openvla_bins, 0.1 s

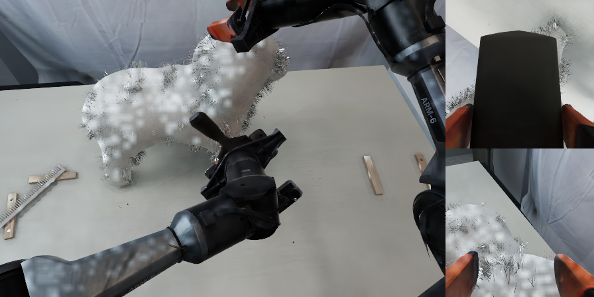R 7 -202 489, -76 -10 64, 46 -78 43, 59. L 31 8 597, -3 -28 96, -77 62 16, 68. Camera 701, 3 -56 -83

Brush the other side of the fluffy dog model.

128 128 128 128 128 128 152 128 128 128 128 128 128 71
